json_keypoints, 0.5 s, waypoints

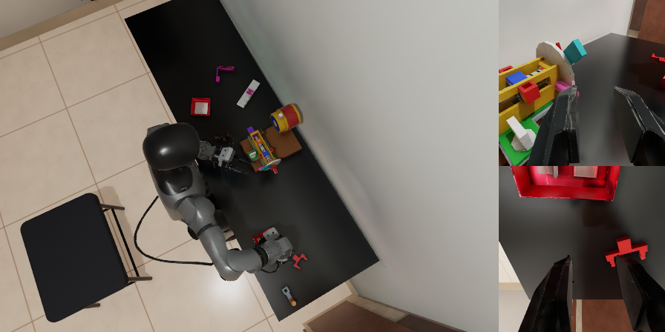R 193 -371 70, 3 -20 -98, 100 8 1, 35. L 219 -32 126, 68 -72 -13, -72 -69 0, 29. Camera 87 -322 1257, 12 25 -96, 90 -44 0
{"right": {"points": [189.3, -347.9, 187.3, 165.3, -373.6, 69.4, 220.2, -369.1, 70.1]}, "left": {"points": [137.3, 53.9, 141.7, 201.6, -49.1, 125.8, 236.9, -15.6, 125.8]}}

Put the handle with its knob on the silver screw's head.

{"right": {"points": [173.2, -366.3, 178.0, 147.6, -407.5, 64.7, 203.9, -403.5, 64.6]}, "left": {"points": [137.4, 53.9, 141.6, 201.7, -49.0, 125.7, 236.9, -15.6, 125.7]}}
